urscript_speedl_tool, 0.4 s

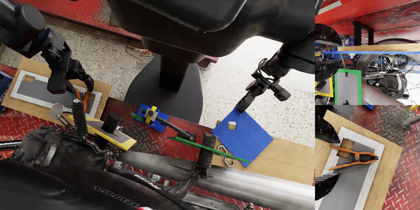R -321 790 204, 2 95 -32, -100 0 -6, 67. L 347 811 120, -66 0 -75, 0 -100 0, 32. Camera 926, 0 99 17, 100 0 0

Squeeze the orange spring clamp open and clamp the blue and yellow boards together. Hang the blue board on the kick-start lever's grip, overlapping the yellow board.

speedl(in_tool([0.002, 0.000, 0.001, 0.00, 0.00, -0.01]), a=5) # right
rq_move(255) # right
speedl(in_tool([-0.004, 0.001, 0.000, 0.01, 0.00, 0.00]), a=5) # left
rq_move(255) # left
